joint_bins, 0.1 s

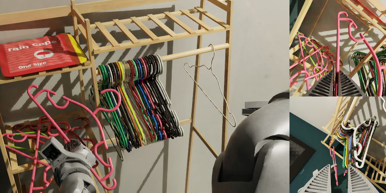R joints -145 -42 34 -126 92 -16 48, 309 -201 212, 69 72 2, 39 -35 -85, 37. L joints 112 54 -23 -126 -91 16 7, 538 277 156, 88 -34 -33, -11 -82 56, 8. Camera -220 573 824, 68 -50 -54, -59 -81 0

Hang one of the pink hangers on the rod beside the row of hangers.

125 131 127 118 124 131 127 81 138 116 129 121 136 118 117 0
